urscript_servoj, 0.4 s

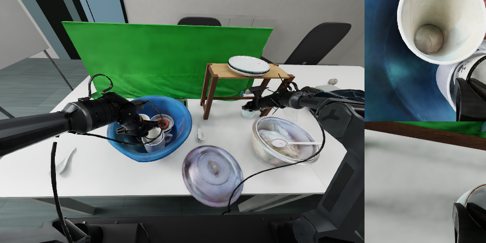R joints -10 124 -88 35 25 -53, 547 -345 73, 63 13 -77, 24 -97 3, 8. L joints -25 87 -57 11 44 -43, 318 185 121, 36 -2 -93, 18 -98 10, 6. Camera 6 43 527, 68 -3 -73, -1 -100 3
servoj([-0.1827, 2.1583, -1.5312, 0.6049, 0.4374, -0.9190]) # right
rq_move(235) # right
servoj([-0.4442, 1.5151, -0.9871, 0.2000, 0.7701, -0.7448]) # left
rq_move(239) # left

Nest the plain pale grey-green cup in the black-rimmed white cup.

servoj([-0.1808, 2.1600, -1.5333, 0.6023, 0.4343, -0.9180]) # right
rq_move(255) # right
servoj([-0.4399, 1.5156, -0.9737, 0.1915, 0.7710, -0.7359]) # left
rq_move(200) # left
